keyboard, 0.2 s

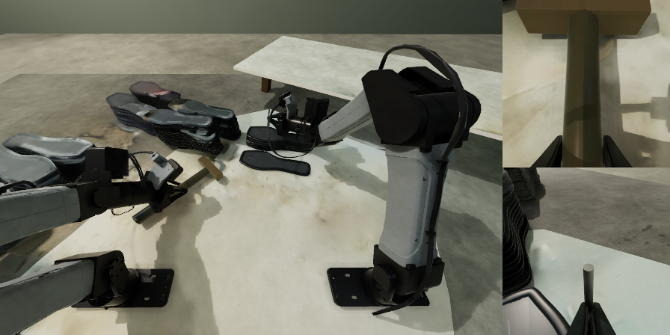R 78 388 546, -73 24 64, 67 2 75, 4. L -216 434 255, 48 71 52, 72 2 -69, 27. Camera 463, 0 79 61, 100 0 0

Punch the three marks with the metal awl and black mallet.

R> x4 L> f1 s1 x27
